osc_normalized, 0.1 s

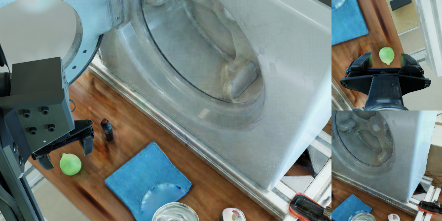R 134 204 68, 0 -3 -100, -94 35 0, 50. Camera 8 -135 680, 40 38 -83, 70 -72 0

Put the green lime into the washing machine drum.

[-0.001, -0.004, 0.003, 0.000, 0.000, 0.000, -1.00]
